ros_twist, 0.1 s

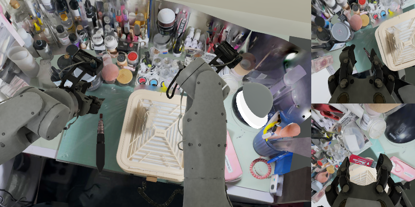R 556 -86 99, 35 -10 -93, -59 -80 -13, 82. L 467 208 150, 46 -20 -86, -39 -92 1, 41. Camera 197 3 1027, 30 4 -95, 14 -99 0

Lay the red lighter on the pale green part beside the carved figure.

right_twist: {linear: {x: 0.017, y: 0.060, z: 0.071}, angular: {x: 0.27, y: -0.14, z: 0.61}}
right_gripper: {position: 0.066}
left_twist: {linear: {x: 0.000, y: 0.000, z: 0.000}, angular: {x: 0.00, y: 0.00, z: 0.00}}
left_gripper: {position: 0.042}
